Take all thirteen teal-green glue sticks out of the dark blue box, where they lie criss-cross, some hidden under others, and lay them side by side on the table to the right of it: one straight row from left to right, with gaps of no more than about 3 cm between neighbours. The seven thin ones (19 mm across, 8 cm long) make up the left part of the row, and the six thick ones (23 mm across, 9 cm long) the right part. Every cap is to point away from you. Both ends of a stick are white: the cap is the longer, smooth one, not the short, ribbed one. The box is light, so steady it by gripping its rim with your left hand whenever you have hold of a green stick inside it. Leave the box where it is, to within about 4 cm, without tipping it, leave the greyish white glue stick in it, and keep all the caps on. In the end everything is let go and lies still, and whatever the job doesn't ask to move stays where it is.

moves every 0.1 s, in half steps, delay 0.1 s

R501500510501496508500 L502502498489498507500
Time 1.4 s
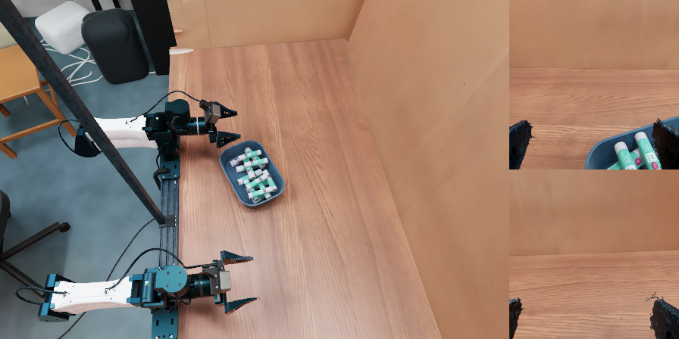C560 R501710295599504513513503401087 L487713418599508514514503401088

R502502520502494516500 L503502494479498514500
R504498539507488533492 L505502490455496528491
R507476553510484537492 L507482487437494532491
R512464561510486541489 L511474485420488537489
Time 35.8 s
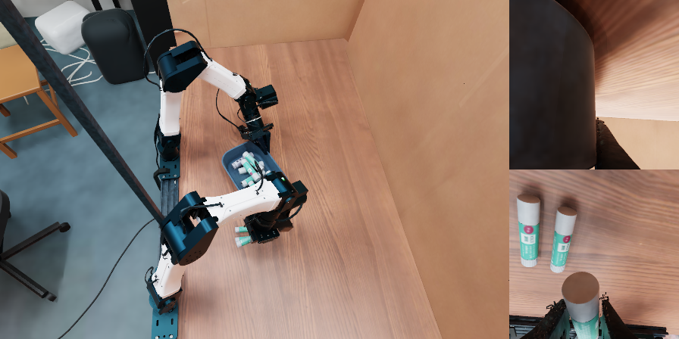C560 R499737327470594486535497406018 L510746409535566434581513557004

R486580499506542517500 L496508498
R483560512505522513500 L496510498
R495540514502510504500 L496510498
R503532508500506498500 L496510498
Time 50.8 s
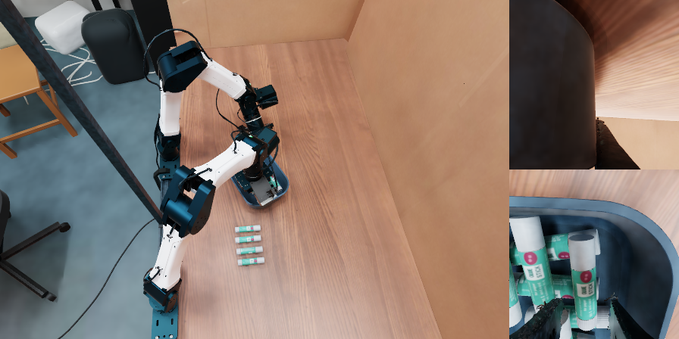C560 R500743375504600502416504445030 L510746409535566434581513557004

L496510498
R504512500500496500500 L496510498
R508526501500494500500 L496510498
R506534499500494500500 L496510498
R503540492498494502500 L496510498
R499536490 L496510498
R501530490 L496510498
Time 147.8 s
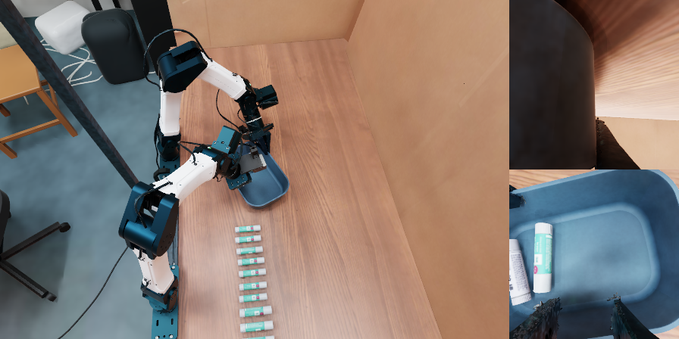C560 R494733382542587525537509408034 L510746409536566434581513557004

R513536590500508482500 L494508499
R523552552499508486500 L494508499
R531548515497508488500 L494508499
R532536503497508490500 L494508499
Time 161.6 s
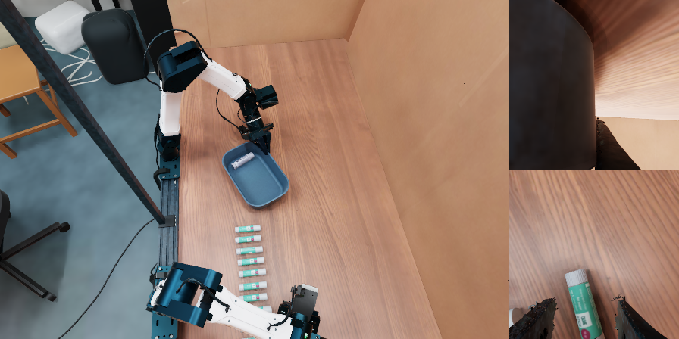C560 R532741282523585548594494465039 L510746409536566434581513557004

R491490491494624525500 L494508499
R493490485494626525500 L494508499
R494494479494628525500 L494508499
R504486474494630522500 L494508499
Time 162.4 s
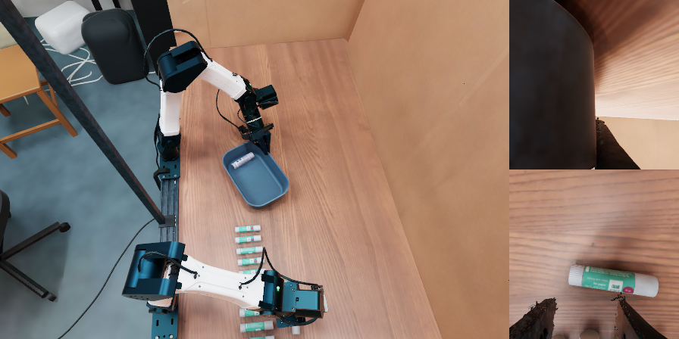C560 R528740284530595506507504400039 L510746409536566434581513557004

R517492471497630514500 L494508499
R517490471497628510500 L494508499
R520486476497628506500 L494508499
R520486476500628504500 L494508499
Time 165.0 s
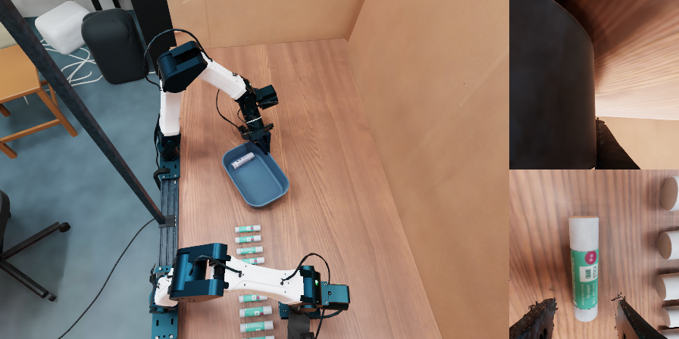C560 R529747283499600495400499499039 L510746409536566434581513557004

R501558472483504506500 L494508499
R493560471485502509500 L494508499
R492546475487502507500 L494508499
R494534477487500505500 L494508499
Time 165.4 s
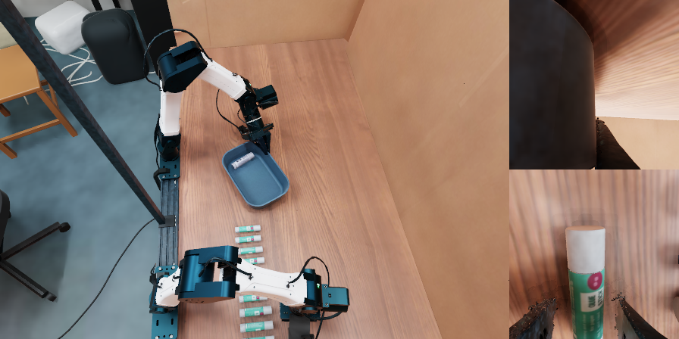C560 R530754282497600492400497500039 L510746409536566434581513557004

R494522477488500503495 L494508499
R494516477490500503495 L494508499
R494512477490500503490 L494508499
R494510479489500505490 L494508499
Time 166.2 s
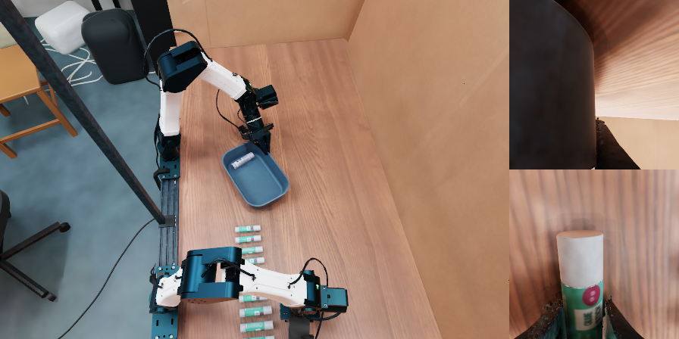C560 R530756281499600492400499500022 L510746409536566434581513557004

R492510479489500505495 L494508499
R492510479489500505495 L494508499
R502476478490500499495 L494508499
R514442477489502493505 L494508499
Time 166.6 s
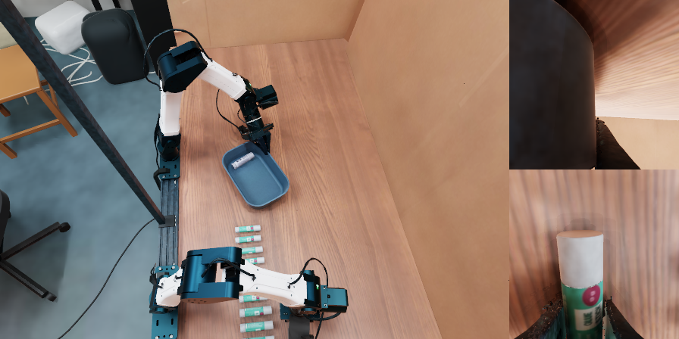C560 R530756281498600492400498500022 L510746409536566434581513557004

R516416479489500493500 L494508499
R530392485493500485500 L494508499
R514394459496468483500 L494508499
R490410433499438486500 L494508499
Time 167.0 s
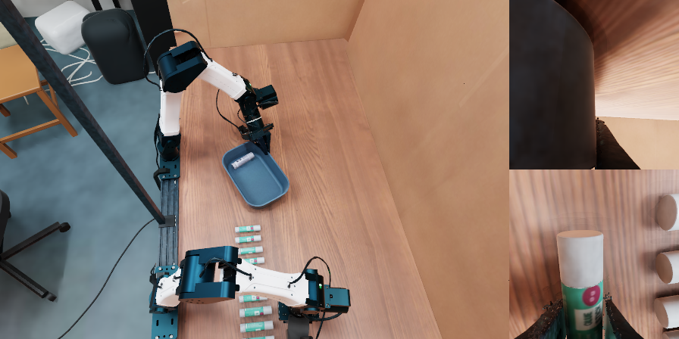C560 R528750279494599489400494499022 L510746409536566434581513557004

R469436405499408492500 L494508499
R456462397498388498500 L494508499
R455478401500372502500 L494508499
R459480404502364500500 L494508499
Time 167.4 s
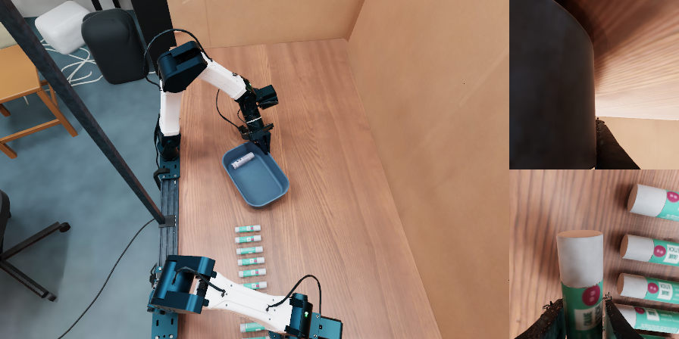C560 R521743263500599489407496463022 L510746409536566434581513557004

R463476404502360498500 L494508499
R465474404502360496500 L494508499
R469476405502358496500 L494508499
R473478403502358496500 L494508499
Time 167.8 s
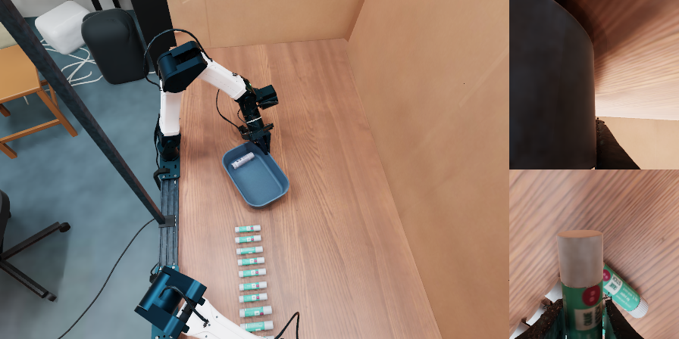C560 R512744244501600495444496417022 L510746409536566434581513557004

R479508424505372494500 L494508499
R481546446506388497500 L494508499
R493558485506424497500 L494508499
R501556510506454497500 L494508499
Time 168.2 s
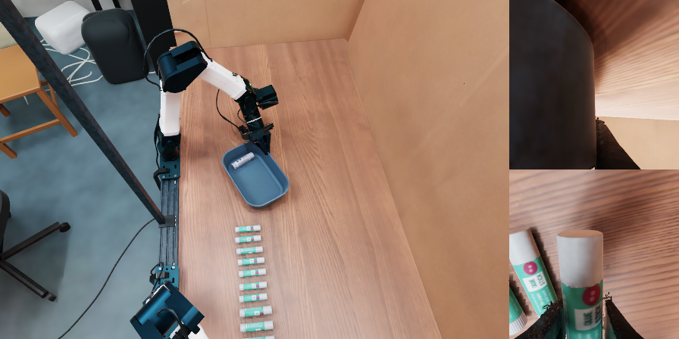C560 R506747230502600498496499400022 L510746409536566434581513557004

R512538521507474493500 L494508499
R518524520507486489500 L494508499
R516510518505490490500 L494508499
R515504513505494492500 L494508499
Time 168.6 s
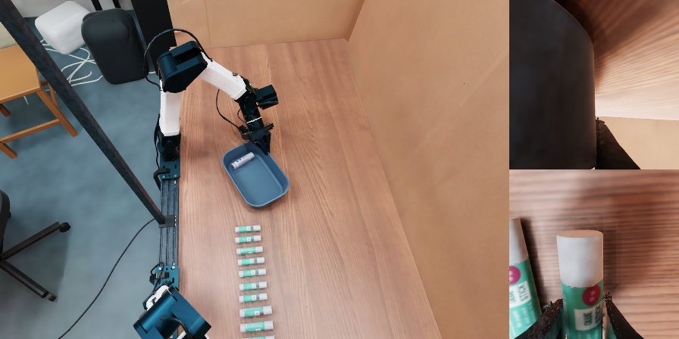C560 R505754231504600500509500400022 L510746409536566434581513557004

R513500511505496494500 L494508499
R515498509505496494500 L494508499
R515498509505496494500 L494508499
R515496509505496494500 L494508499
R513498507503496494500 L494508499
R513496507503496494500 L494508499
R513498509503496494500 L494508499
R513498507503496494500 L494508499
R513496507503496494500 L494508499
R513496507503496494500 L494508499
R513496507503496494500 L494508499
R513500507503496494500 L500498500500500500500
R513506507503496494500 L504488502500500498500
R513504507505496494514 L504488502500500498527
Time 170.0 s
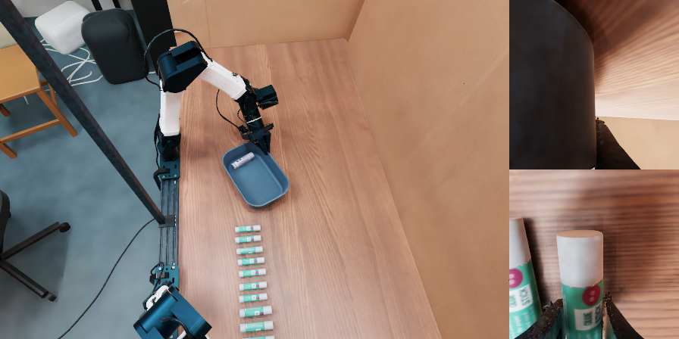C560 R505755231505600501510500401022 L510746409536566434581513557004

R513502509504496496508 L504488502500500498527
R513502509504498496500 L504488500500500498515
R513500509505498494500 L506486499
R513500507505498494500 L504484498
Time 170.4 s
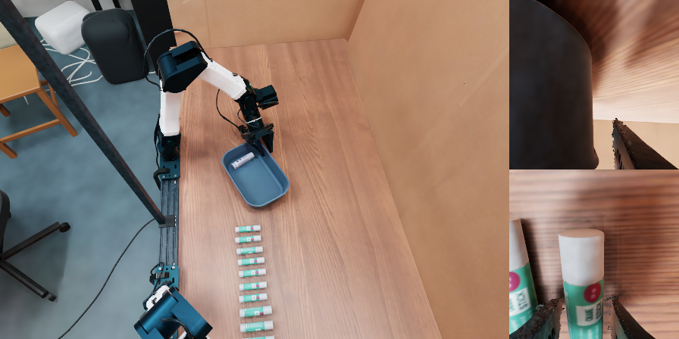C560 R505756231505600501511500401031 L510747409535568436581512557029

R513498507505496494500 L504482498
R513498507502498496500 L506482499496500496500
R528468505501494488500 L508464501497500494507
R544438500500490482500 L510446501497500492507
R545418496498490482500 L512428503497500490508
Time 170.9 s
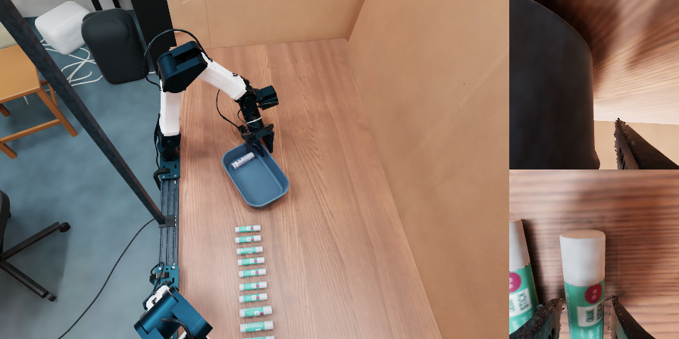C560 R505756232505600502511501401031 L509747409534569436581513557034

R543402488496494480500 L519410508499500486505
R531386493494494481507 L522392518502500482505
R521374494494496481507 L518384524504500482500
R517368496494496481509 L509384533515502487500
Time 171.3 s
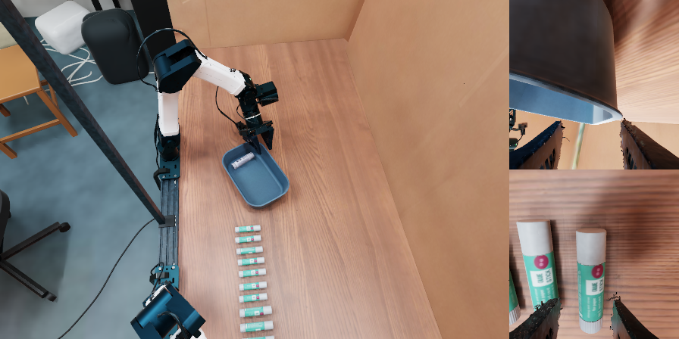C560 R506746232505600504513503401035 L508740408531569434581517556041

R515366495492496481506 L502386546525502492500
R515386493494496483506 L503398551529502493500
R513402493494498483500 L505412551527502491500
R503450494497502494500 L498446538517502496500
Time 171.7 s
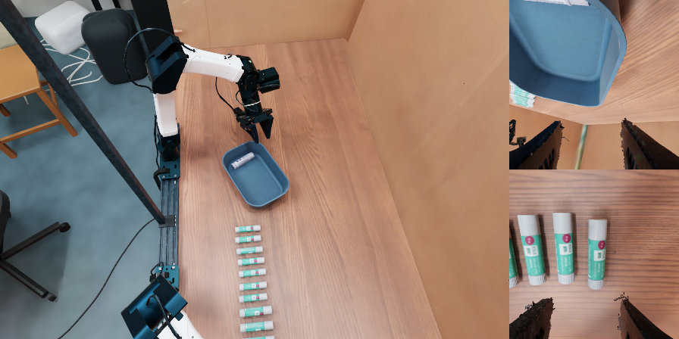C560 R505731233506600503514502401044 L506728412525576440581518556042

R490488497500506504500 L491472527508500501500
R492494495500506504500 L496478520
R497494494 L506476519501498494500
R503492494 L510474517499498492500
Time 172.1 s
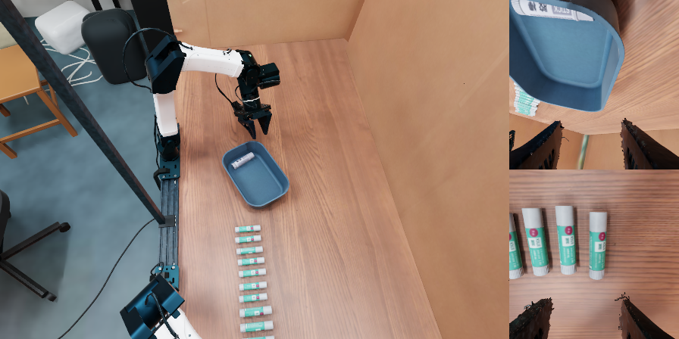C560 R503729233504600503513503401045 L503727414520580443581518555042

R505492494 L511472515499498492500
R504492496 L513472513499498490500
R507492495 L513470513499496490500
R507492495 L513472513499496490500
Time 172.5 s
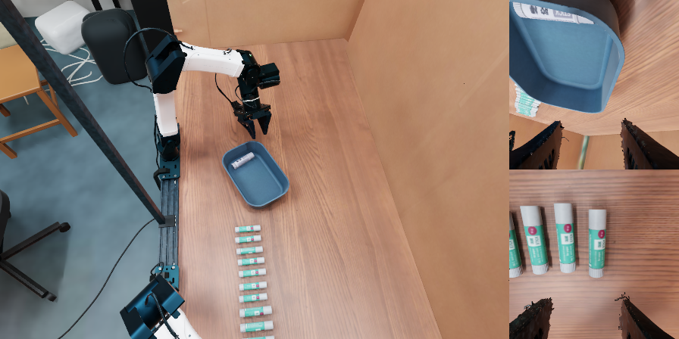C560 R503729232503600503513503401045 L503727414520580443581519555042

R507492495 L513470513499496490500
R507492495 L513470513499496490500
R506492497 L513470513499496490500
R507490495 L513470513499496490500
R506490497 L513470513499496490500
R507490495 L511474509499498492500
R508492497 L506478503499500494500
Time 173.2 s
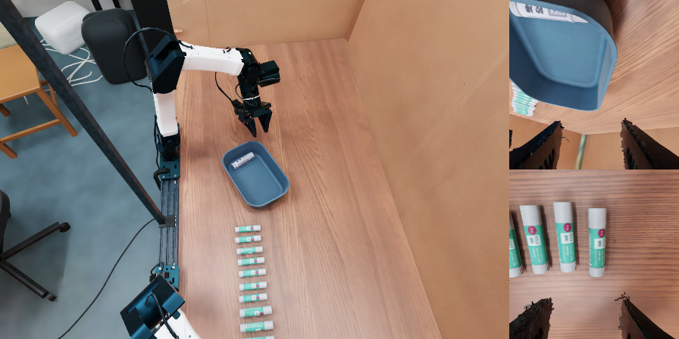C560 R503729232503600504512503401045 L504726416522580444581517556042

R508492497 L504484498
R508492497 L502486498
R508492497 L502488498
R508492497 L502488498
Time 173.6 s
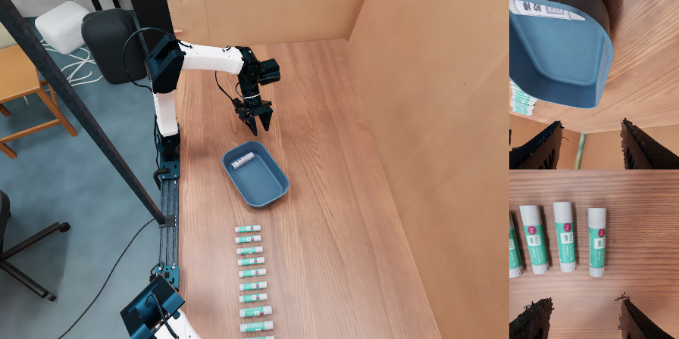C560 R503729232503600504512503401045 L504725416522580444581517557042

R506494497 L502488498
R504496498 L502488498
L502488498
L502488498
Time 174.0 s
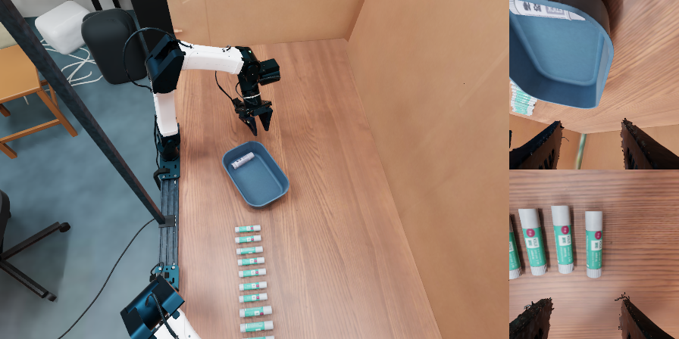C560 R504728232504600503511502401045 L504725416522580444581517556042

L502488498
L502490498
L500492498
L500494498
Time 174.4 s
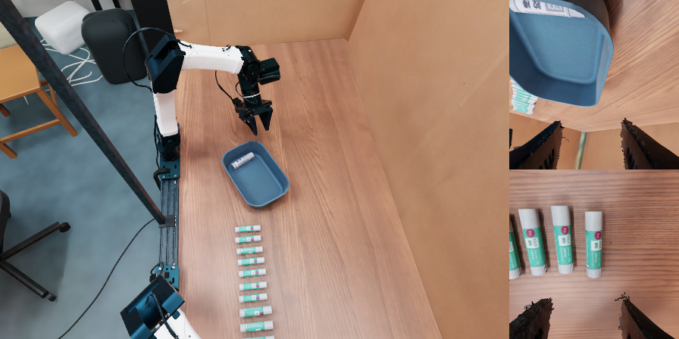C560 R504728232504600503511502401045 L504724416523579444581516556042

L500494498
L500494498
L500494498
L500494498
L500494498
L500496500
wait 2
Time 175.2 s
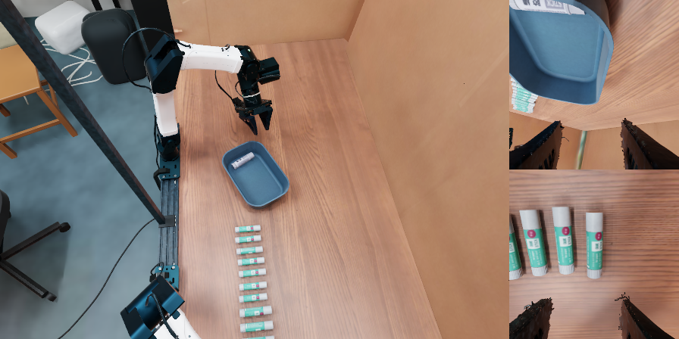C560 R504728232504600503511503401045 L505723416524579444581516556042

hold
hold
hold
hold
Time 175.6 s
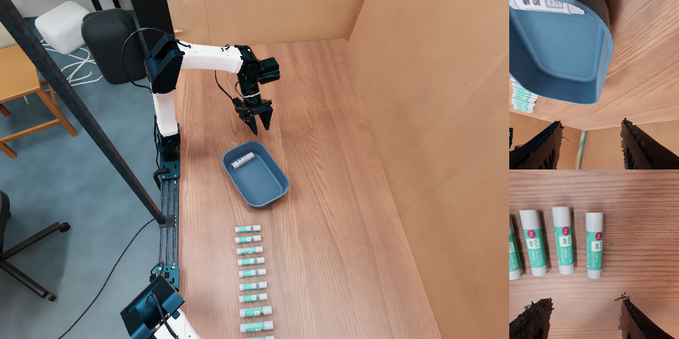C560 R504728232504600503511503401045 L505723416524579443581516556042

hold
hold
hold
hold
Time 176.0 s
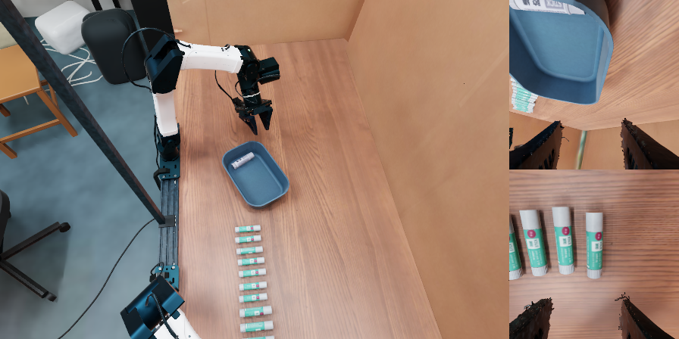C560 R504728232504600503511503401045 L505723416524579443581516556042

hold
hold
hold
hold
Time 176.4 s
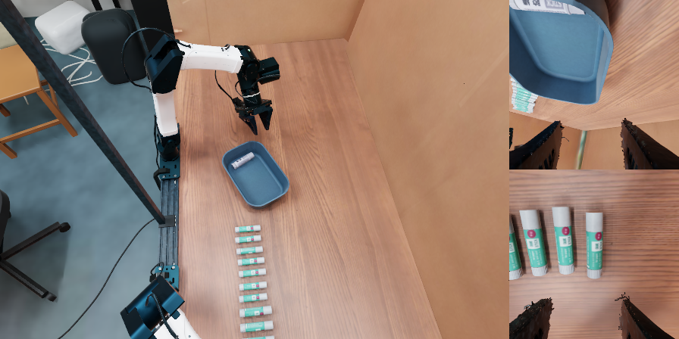C560 R504728232504600503511503401045 L505723416524579444581516556042

done
